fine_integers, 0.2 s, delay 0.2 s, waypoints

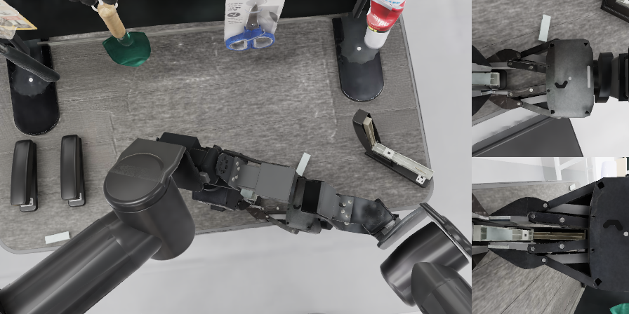R 395 -58 18, 32 85 -42, 94 -35 0, 29. L 401 -40 57, -13 -33 -93, -93 37 0, 20. Camera 291 -15 942, 19 -2 -98, -13 -99 0
39533,-5787,1842,-18325,-12752,-11687,2900,40142,-3996,5676,15883,-23374,2919,1978

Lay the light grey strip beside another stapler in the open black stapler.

39593,-5874,1841,-18324,-12719,-11705,0,40167,-3798,8476,16002,-23354,2912,2014
